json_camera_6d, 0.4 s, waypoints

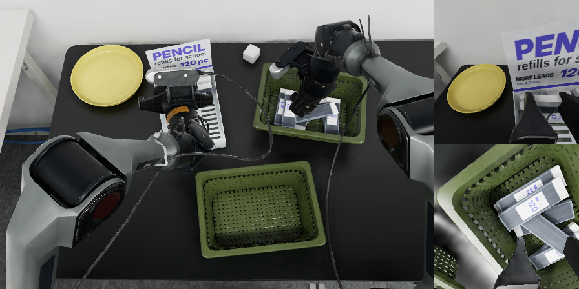R 200 -89 878, -2 41 91, 70 -64 31, 49. L -96 -130 834, -22 -62 75, 97 -10 21, 31. Camera 847, -4 -42 -91
{"right": {"position": [0.200, -0.089, 0.878], "rotation": [-0.712, -0.648, 0.272, 0.702, -0.643, 0.306], "gripper": 0.049}, "left": {"position": [-0.096, -0.130, 0.834], "rotation": [0.054, -0.780, -0.624, 0.973, -0.099, 0.208], "gripper": 0.031}}

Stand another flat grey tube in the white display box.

{"right": {"position": [0.178, -0.086, 0.882], "rotation": [-0.085, -0.959, 0.270, 0.995, -0.098, -0.036], "gripper": 0.048}, "left": {"position": [-0.095, -0.130, 0.840], "rotation": [0.028, -0.775, -0.632, 0.977, -0.112, 0.182], "gripper": 0.020}}
